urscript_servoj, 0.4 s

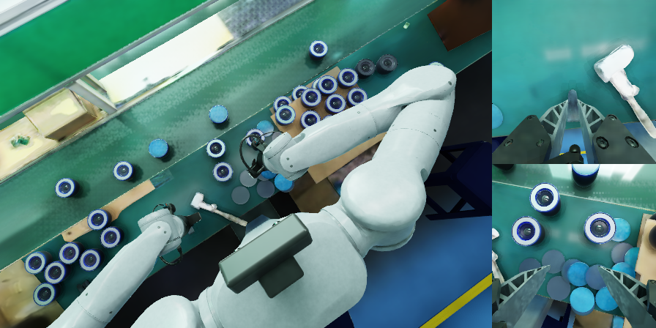R joints -35 -24 -7 -142 121 16 -71, 223 -131 99, 23 8 -97, 20 -98 -3, 76. L joints 46 -17 0 -133 -127 26 66, 180 201 41, -1 0 -100, -11 -99 0, 15. Camera 123 -13 908, 14 -9 -99, -55 -84 -1
servoj([-0.6138, -0.4128, -0.1227, -2.4813, 2.1148, 0.2813, -1.2385]) # right
rq_move(20) # right
servoj([0.8067, -0.2995, 0.0065, -2.3143, -2.2158, 0.4559, 1.1505]) # left
rq_move(210) # left

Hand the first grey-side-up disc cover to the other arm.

servoj([-0.7396, -0.6595, -0.1173, -2.4797, 2.1496, 0.0381, -1.4655]) # right
rq_move(21) # right
servoj([0.8060, -0.2984, 0.0065, -2.3152, -2.2162, 0.4559, 1.1505]) # left
rq_move(240) # left
